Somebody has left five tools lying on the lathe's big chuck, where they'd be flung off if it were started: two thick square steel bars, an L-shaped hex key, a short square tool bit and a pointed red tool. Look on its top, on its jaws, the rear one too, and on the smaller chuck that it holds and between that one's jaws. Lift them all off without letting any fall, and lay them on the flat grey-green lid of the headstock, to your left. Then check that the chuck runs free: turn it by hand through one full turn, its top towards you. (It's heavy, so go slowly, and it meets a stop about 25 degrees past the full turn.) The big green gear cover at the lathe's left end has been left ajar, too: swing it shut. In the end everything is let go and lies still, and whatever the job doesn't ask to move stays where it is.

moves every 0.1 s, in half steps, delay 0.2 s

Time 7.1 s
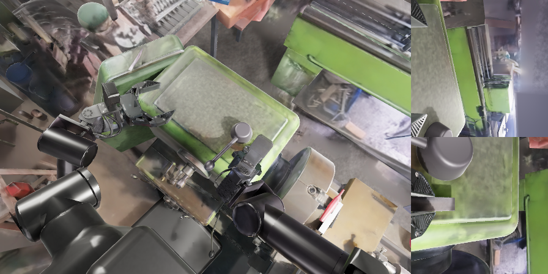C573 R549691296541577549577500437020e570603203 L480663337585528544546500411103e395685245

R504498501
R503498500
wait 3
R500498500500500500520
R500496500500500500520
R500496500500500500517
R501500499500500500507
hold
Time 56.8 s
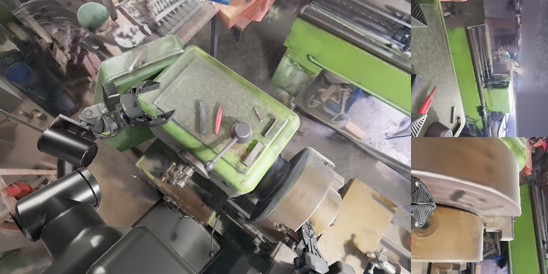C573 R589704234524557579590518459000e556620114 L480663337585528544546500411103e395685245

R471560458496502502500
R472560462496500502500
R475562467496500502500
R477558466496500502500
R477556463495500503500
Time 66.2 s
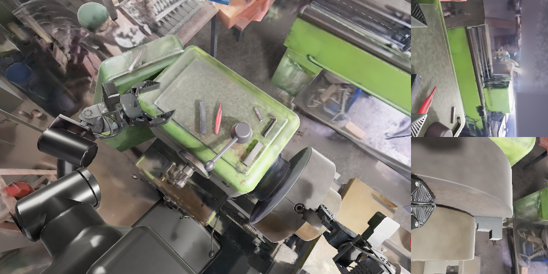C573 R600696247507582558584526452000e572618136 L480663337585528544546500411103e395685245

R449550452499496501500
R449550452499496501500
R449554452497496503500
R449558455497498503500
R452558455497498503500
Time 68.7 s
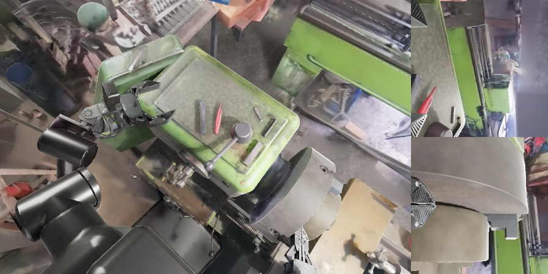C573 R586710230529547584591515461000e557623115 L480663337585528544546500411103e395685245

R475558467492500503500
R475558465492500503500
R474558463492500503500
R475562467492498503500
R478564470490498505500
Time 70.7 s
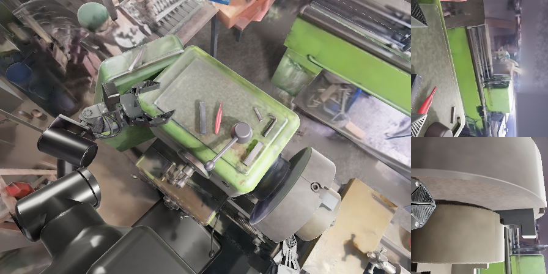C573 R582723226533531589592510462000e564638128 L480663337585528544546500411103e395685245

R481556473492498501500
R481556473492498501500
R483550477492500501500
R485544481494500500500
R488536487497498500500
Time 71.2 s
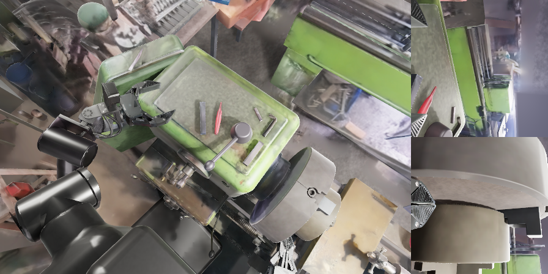C573 R581727224534529589592509462000e564644131 L480663337585528544546500411103e395685245

R490528491499498499500
R493518496
R494508500500500500500
R496506502
R499506504
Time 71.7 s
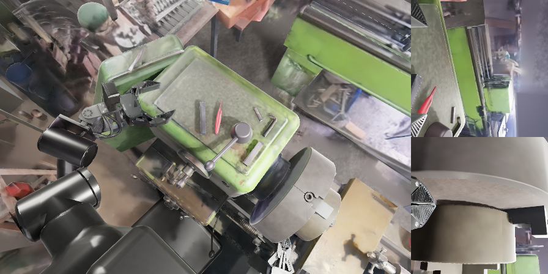C573 R580730223534527590592508462000e563647133 L480663337585528544546500411103e395685245

R501506508
R499506507
R500500500
R500500500
hold
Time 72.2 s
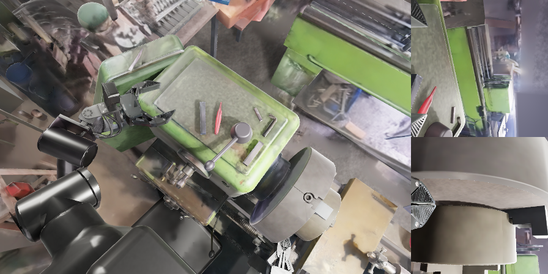C573 R580731223534527590592509462000e563647133 L480663337585528544546500411103e395685245

hold
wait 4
R503476503495500506500
R506450505487500512500
R522412506478502518500
R518418510485502514500
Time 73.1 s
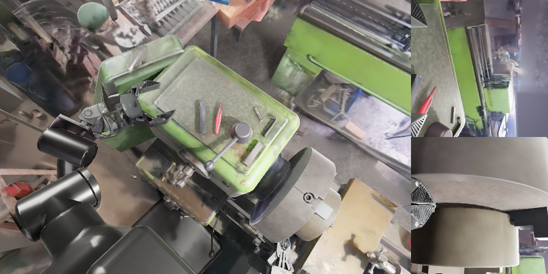C573 R580728223532535588592511463000e562640128 L480663337585528544546500411103e395685245

R525400517489504512500
R511428512487500512500
R527400518487502512500
R515424513485500514500
R527394524485500511500
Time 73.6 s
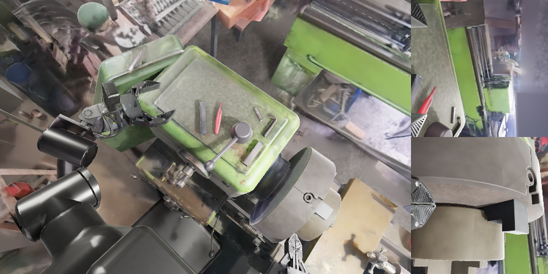C573 R582712223525557578589519458000e554620112 L480663337585528544546500411103e395685245

R515426513485500511500
R544402544484498509500
R557410556469500526500
R592394601475496516500
R605418614478498513500
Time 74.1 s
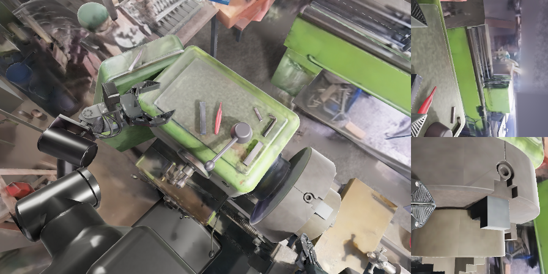C573 R587694229511576563584527453000e555616116 L480663337585528544546500411103e395685245

R594446605480500514500
R590454601482500514500
R570478581484502512500
R549494568488502511500
R520536534492500506500
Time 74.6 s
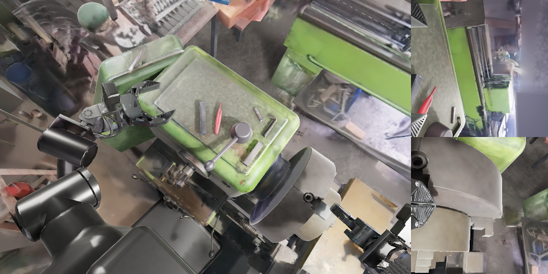C573 R609681253499588548581529449000e577615150 L480663337585528544546500411103e395685245

R501562517
R489568501e501514499
R483558495e500510494
R495528493
R500508497
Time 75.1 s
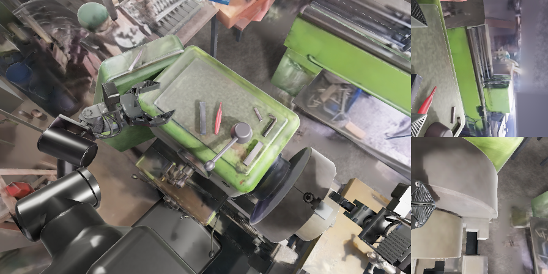C573 R610693258496589545580529448000e579615162 L480663337585528544546500411103e395685245

hold
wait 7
R486512485497500503500
R470526471496498504500
R468530469
R473526476497496500500
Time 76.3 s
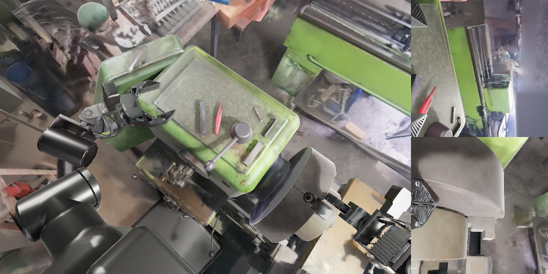C573 R607696255495590544580530448000e579616159 L480663337585528544546500411103e395685245

R463534467497494500500
R454538459499494501500
R450538453499494501500
R449540449497494500500
R449542449497494500500
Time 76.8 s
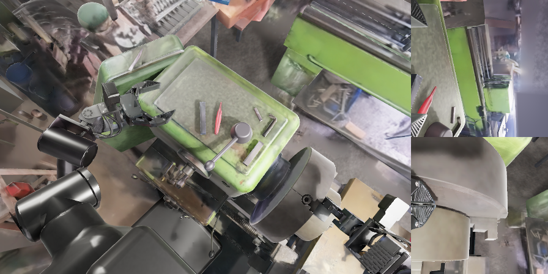C573 R605695253501586550582529450000e577618149 L480663337585528544546500411103e395685245

R447546451497496503500
R447546451497496503500
R447546451499494501500
R449546449499494501500
R449546449499496501500
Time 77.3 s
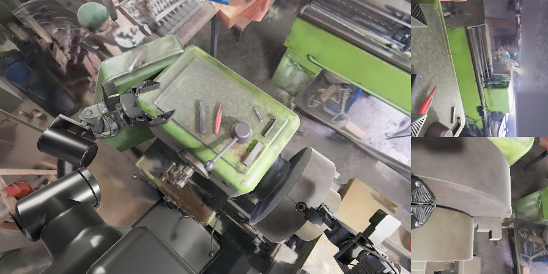C573 R601696248506582558584527452000e573619137 L480663337585528544546500411103e395685245

R449550452499498501500
R449556455497498503500
R451556456497496503500
R450554453497496503500
R452552449499498501500
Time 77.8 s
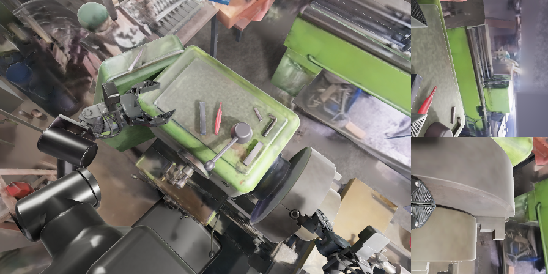C573 R597698244512576564585525454000e567620127 L480663337585528544546500411103e395685245

R452556452499498501500
R453562453497498503500
R455562455497498503500
R455562452497498503500
R454562449496500502500
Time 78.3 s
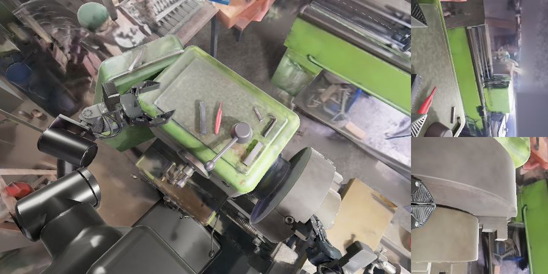C573 R594700240518568571587523457000e561619119 L480663337585528544546500411103e395685245

R454562449495500503500
R457566452496500504500
R462568456497500503500
R463566457497500503500
R463560454497500503500
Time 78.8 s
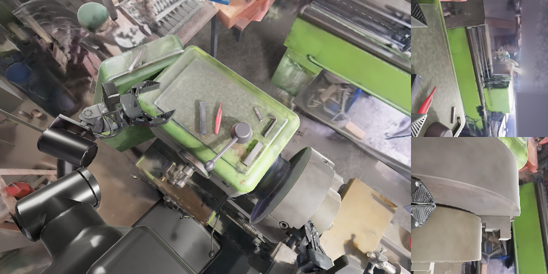C573 R591703236523560576589520458000e558619115 L480663337585528544546500411103e395685245

R465558453496500502500
R468560458496500502500
R472562465496500502500
R474562469496500502500
R475560467496500502500
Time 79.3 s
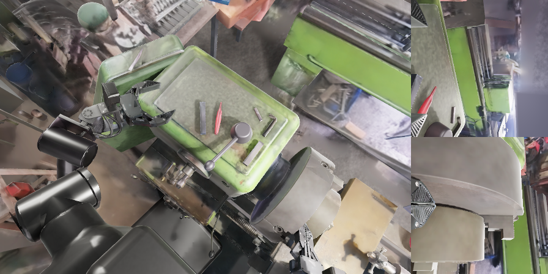C573 R588706233526553581590517460000e556620114 L480663337585528544546500411103e395685245

R475556465496500502500
R475554465497500500500
R478556467
R480560471492500503500
R480558471493500502500
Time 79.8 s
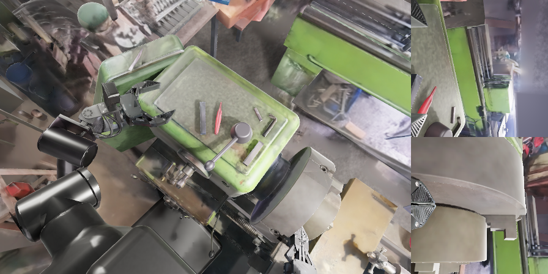C573 R586709231528547584591516461000e557623115 L480663337585528544546500411103e395685245

R478558467492500503500
R477558463492500503500
R477558463492500503500
R477562466492500503500
R478566470490500502500
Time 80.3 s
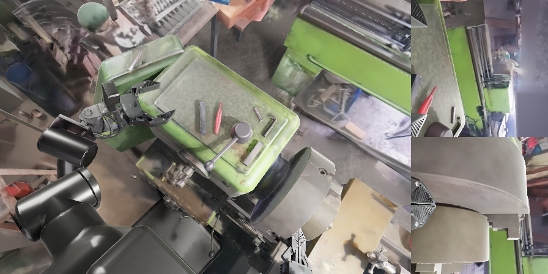C573 R585712229530542586591514461000e559625117 L480663337585528544546500411103e395685245

R478566467489500503500
R477566463489500503500
R476564460489500503500
R477566463489498503500
R478570467489498503500
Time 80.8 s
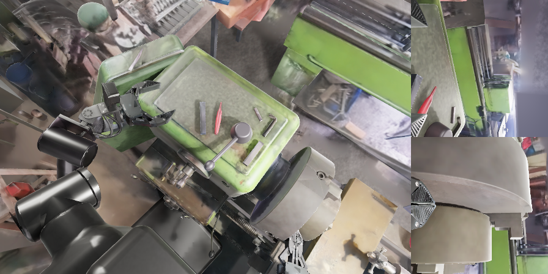C573 R584715228532538587591513461000e561629120 L480663337585528544546500411103e395685245

R478570467489500503500
R478568464489500501500
R476568460489500501500
R476568460489500503500
R478570464489498503500
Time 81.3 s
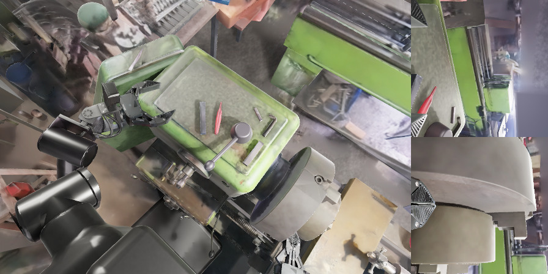C573 R583718227533534588592512462000e562633123 L480663337585528544546500411103e395685245

R480570469487498502500
R480570469487500502500
R478568464489500501500
R478566462489498501500
R478566462487498502500
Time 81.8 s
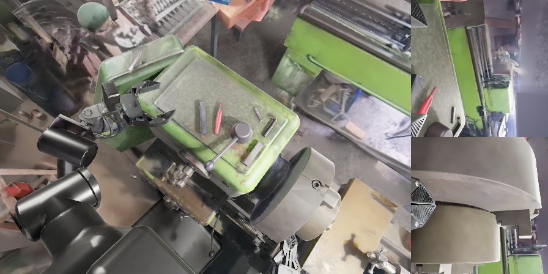C573 R582722226533530589592511462000e563638127 L480663337585528544546500411103e395685245

R480566469489500501500
R481568473489500501500
R481566473489498501500
R481564470489498501500
R481564470489500501500
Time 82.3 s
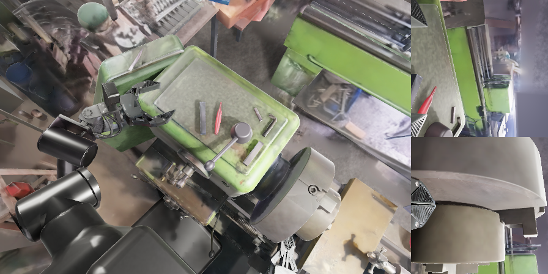C573 R581726225534526590592510462000e563644130 L480663337585528544546500411103e395685245

R483558474490500499500
R485550478491498498500
R486542482493498499500
R489534488494500500500
R493524493497500500500
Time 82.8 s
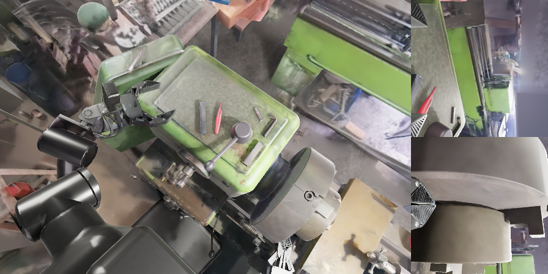C573 R580730223534524591592508463000e562649133 L480663337585528544546500411103e395685245

R494514498499500499500
R494512498
R499512501
R502512504
R500510503
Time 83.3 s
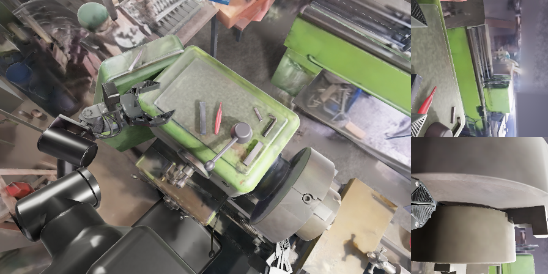C573 R580731223535524591592508462000e561650133 L480663337585528544546500411103e395685245

R500500500500500500500
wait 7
R503476503492500506500
R507452504484500512500
R519406509477500520500
R516416512487500515500
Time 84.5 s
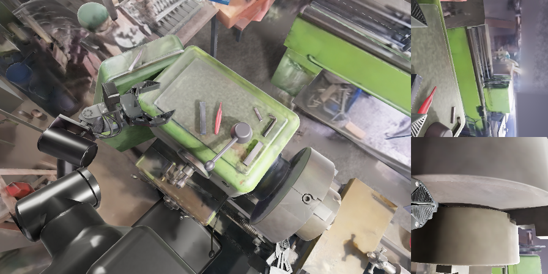C573 R579729222533533589592510462000e561643128 L480663337585528544546500411103e395685245

R525396517489504512500
R511430512485500514500
R527396524488502511500
R515422516485500511500
R526392525488498511500
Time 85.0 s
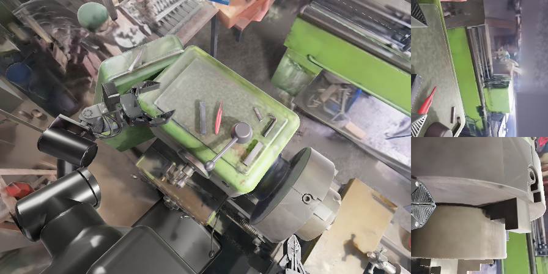C573 R581714222526556579589518458000e554620112 L480663337585528544546500411103e395685245

R514422515485498514500
R541400544484498509500
R532438536486498509500
R555406562486496506500
R567432573473500521500
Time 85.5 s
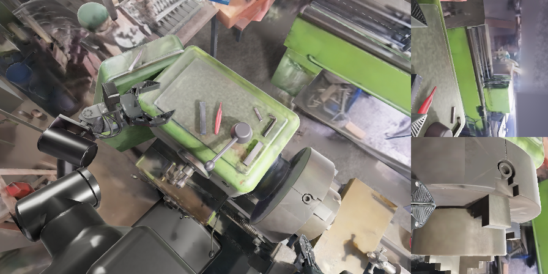C573 R587694228517569570587523456000e554615113 L480663337585528544546500411103e395685245

R600412616480498514500
R596436612482498514500
R588446605485500514500
R570468586487502512500
R554486572489500509500
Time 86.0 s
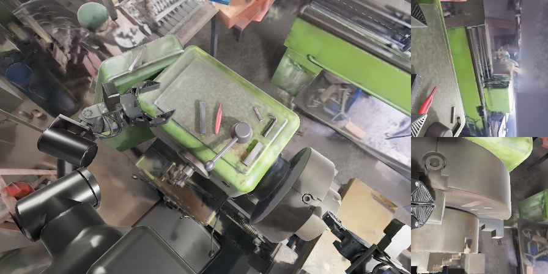C573 R605683247501586551582529450000e573617140 L480663337585528544546500411103e395685245

R522528541492500506500e511488572
R500556521e503504524
R493560502
R487548499
R493526499
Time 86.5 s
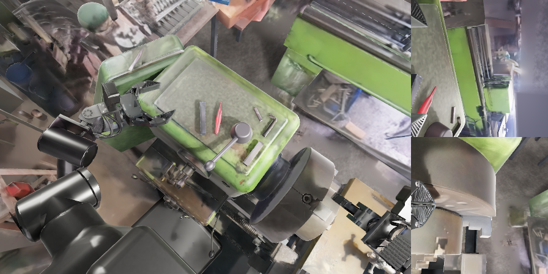C573 R610690257497589546580529448000e579616160 L480663337585528544546500411103e395685245

R497508500
hold
R502498504
R502498504
R503498503
hold
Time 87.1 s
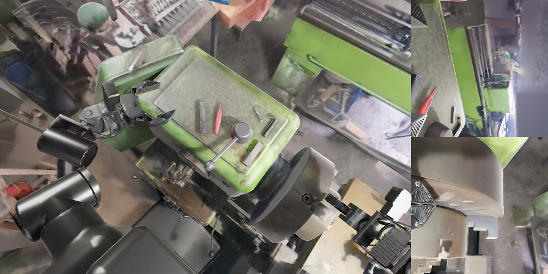C573 R609694256497589545580529448000e579618159 L480663337585528544546500411103e395685245

hold
R485510487499498501500
R470524471495496503500
R470530468
R473526473
R464532465499496501500
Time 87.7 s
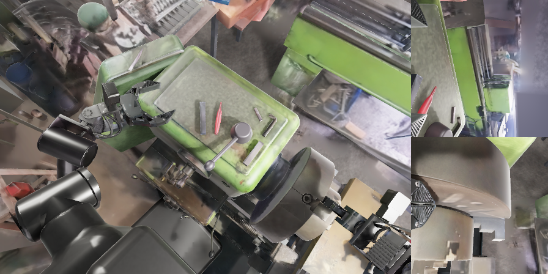C573 R606696254497589545581529449000e578619155 L480663337585528544546500411103e395685245

R454540459499494501500
R449546455499494501500
R448550454497494500500
R445550451496494502500
R443548447496494502500
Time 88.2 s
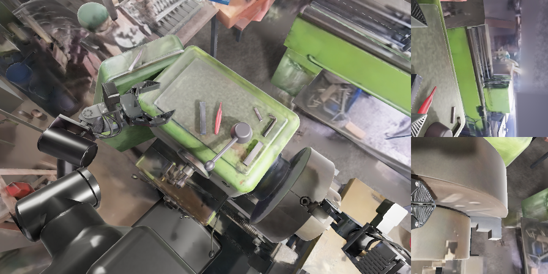C573 R604695252503585553582528450000e576620145 L480663337585528544546500411103e395685245

R443550444496494502500
R442554445497494503500
R442558448497494503500
R443562450496494504500
R443562450495496503500
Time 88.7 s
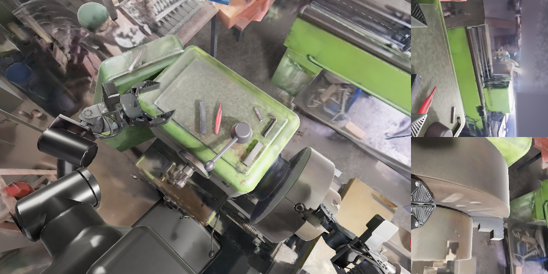C573 R600696247509579560584526453000e571621133 L480663337585528544546500411103e395685245

R443562447495496503500
R443562444495496503500
R443564444496496504500
R444568445496496504500
R444572448495498503500
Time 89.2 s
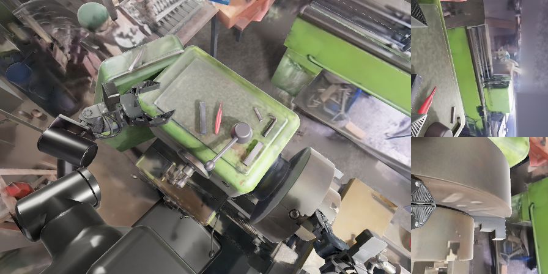C573 R597697244515572567586524455000e565620125 L480663337585528544546500411103e395685245

R446572447495498503500
R446570444495498506500
R447572442495498506500
R448576444493498505500
R451580446493498505500
